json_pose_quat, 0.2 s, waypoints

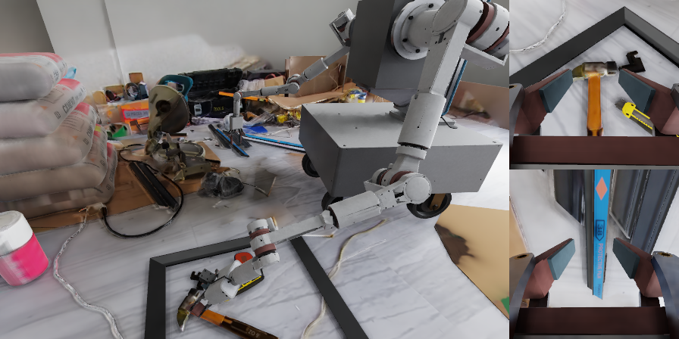R 575 -598 57, 6 -5 -100, -90 -45 -3, 56. L 681 546 76, 58 -29 -76, -44 -90 0, 66. Camera 551 992 733, -6 -87 -49, -100 6 0
{"right": {"position": [0.575, -0.598, 0.057], "rotation": [0.005, 0.849, -0.527, 0.036], "gripper": 0.056}, "left": {"position": [0.681, 0.546, 0.076], "rotation": [0.079, 0.914, -0.213, 0.335], "gripper": 0.066}}

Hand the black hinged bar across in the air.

{"right": {"position": [0.572, -0.592, 0.056], "rotation": [0.007, 0.847, -0.529, 0.042], "gripper": 0.058}, "left": {"position": [0.679, 0.547, 0.073], "rotation": [0.079, 0.915, -0.211, 0.333]}}
